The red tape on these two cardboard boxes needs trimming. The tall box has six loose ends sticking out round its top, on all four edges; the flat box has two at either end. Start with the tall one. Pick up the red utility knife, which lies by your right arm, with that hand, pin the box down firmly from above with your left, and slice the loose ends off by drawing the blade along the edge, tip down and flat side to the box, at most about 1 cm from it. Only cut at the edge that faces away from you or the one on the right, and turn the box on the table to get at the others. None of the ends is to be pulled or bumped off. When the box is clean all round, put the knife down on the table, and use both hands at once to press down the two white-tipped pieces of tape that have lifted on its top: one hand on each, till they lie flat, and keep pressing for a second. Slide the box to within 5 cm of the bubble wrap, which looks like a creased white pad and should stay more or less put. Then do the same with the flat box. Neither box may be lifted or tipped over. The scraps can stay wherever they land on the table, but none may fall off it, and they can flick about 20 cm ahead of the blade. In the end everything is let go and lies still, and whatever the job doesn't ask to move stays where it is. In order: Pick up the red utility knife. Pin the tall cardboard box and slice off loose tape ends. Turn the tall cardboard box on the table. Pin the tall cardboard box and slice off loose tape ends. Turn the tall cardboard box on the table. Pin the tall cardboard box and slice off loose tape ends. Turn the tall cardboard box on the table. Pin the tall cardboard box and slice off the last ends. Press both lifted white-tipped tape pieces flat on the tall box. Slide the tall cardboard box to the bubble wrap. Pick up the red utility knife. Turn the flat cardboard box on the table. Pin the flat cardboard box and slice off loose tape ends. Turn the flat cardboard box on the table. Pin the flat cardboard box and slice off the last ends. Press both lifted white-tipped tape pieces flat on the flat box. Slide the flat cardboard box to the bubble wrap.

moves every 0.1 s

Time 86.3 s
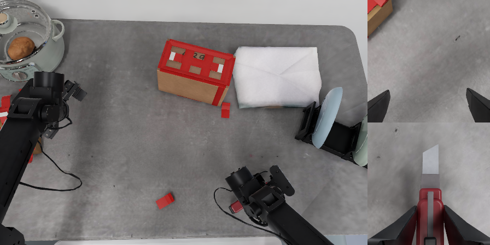C570 R571707270542587525552500415028 L423690325483591538556477580081

R502479498 L479499492494491492500
R502477498 L478499492494490491500
R502478499 L480500492495490492500
R502488498 L480501492495490492500
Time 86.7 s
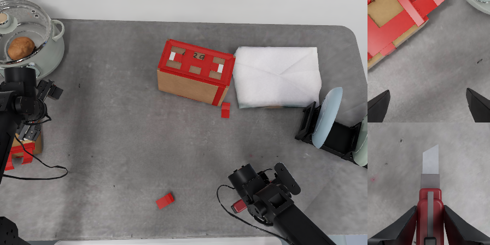C570 R571699270542587525552499415028 L410691323484594530541479589081

R502496498 L479501493494490491500
R501499499 L480500493495490491500
L480501492495490492500
L479501493495490491500
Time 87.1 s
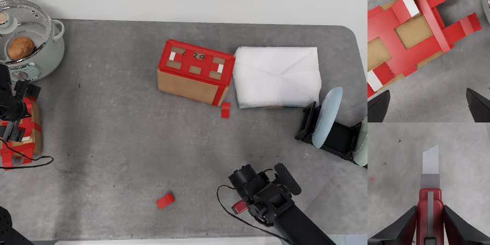C570 R571699269542587524552498415028 L397692321487597522524482595081

L482502494495490492500
L480502493495490492500
L479502494494489491500
L481502494495490491500
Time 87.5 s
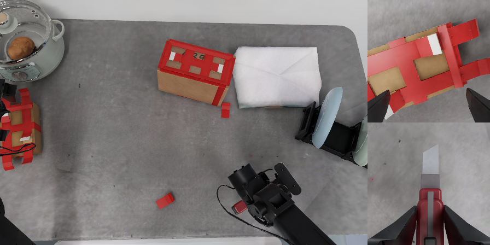C570 R571699269543587524552498415028 L383694319490598514506486599081

L481504492495489491500
L483503494495490491500
L484502495495490492500
L496500496496494493500
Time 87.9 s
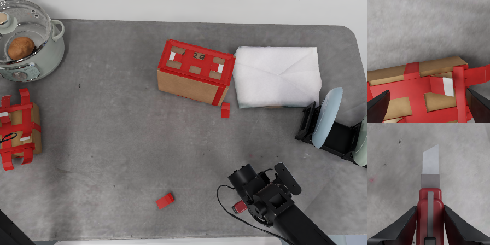C570 R571699269543587524552498415028 L371697317494600507490492599081

L500499497497496494500
L500499499498496494500
L499500498498496494500
L500499497498496494500
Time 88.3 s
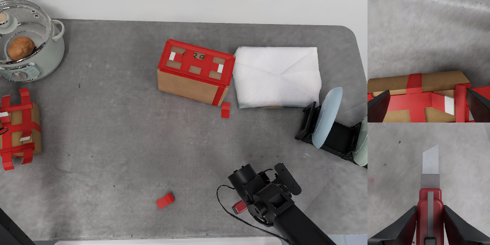C570 R571699269543587524552498415028 L366698316497600505483495598081

L504498498498498494500
L506498499499498495500
L507498499499498495500
L506497500499498495500
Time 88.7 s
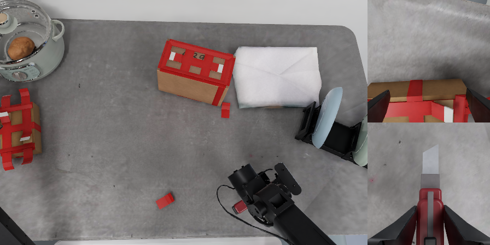C570 R571699269543587524552498415028 L363698315499600503479497598081

L506498500498499495500
L508498499498499495500
L512498499499500496500
L513496500500501496500
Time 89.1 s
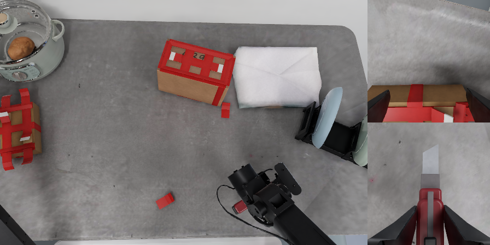C570 R571699269543587524552498415028 L361699315500600501477499597081

L513495502501501497500
L513494502501501497500
L513494502501501497500
L510495501
